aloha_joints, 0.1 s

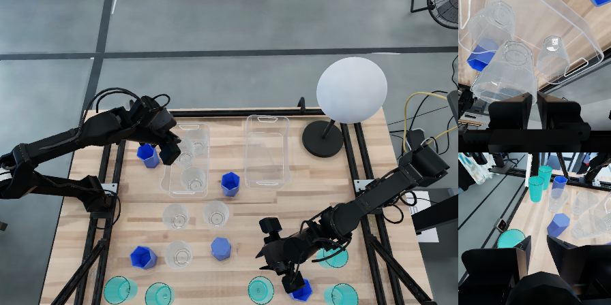R joints 30 95 67 -18 7 10, -210 -63 171, -24 67 -70, 95 31 -2, 25. L joints 32 68 55 -39 6 -2, 154 184 201, 24 -58 -78, 87 49 -10, 6. Camera -285 20 1018, 43 0 -90, -1 -100 -1
[0.563, 1.184, 0.959, -0.673, 0.105, -0.029, 0.08, 0.525, 1.665, 1.176, -0.315, 0.127, 0.175, 0.32]

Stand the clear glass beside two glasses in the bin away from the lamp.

[0.641, 1.180, 0.936, -0.667, 0.146, 0.046, 0.00, 0.566, 1.692, 1.167, -0.286, 0.161, 0.234, 0.33]
